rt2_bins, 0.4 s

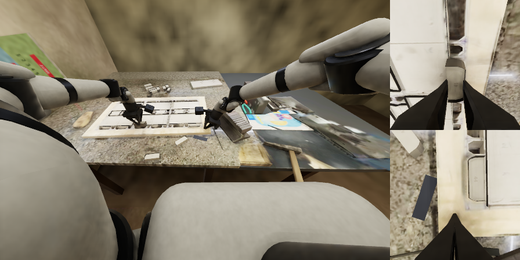R 508 -4 31, 1 43 -90, 100 1 2, 0. L 532 378 53, 0 0 -100, -100 -2 0, 22. Base. Camera 63 59 468, 70 0 -72, -1 -100 0

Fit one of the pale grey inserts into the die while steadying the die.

0 128 128 127 128 128 128 255 128 130 129 129 128 129 222 128 128 128
